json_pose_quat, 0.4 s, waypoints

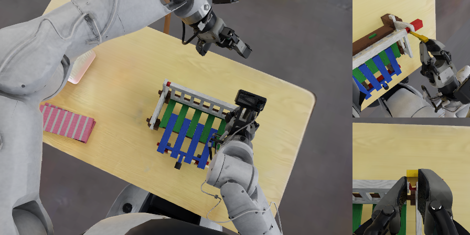R 465 -66 220, 86 2 -52, 3 -100 1, 11. L 551 42 329, 0 -64 -77, -17 -76 63, 119. Camera 204 42 920, 22 9 -97, 39 -92 0
{"right": {"position": [0.465, -0.066, 0.220], "rotation": [0.003, -0.871, -0.018, -0.491], "gripper": 0.011}, "left": {"position": [0.551, 0.042, 0.329], "rotation": [0.339, 0.937, -0.080, 0.030], "gripper": 0.119}}

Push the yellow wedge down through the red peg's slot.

{"right": {"position": [0.465, -0.066, 0.212], "rotation": [0.002, -0.871, -0.017, -0.491], "gripper": 0.000}, "left": {"position": [0.551, 0.042, 0.328], "gripper": 0.120}}
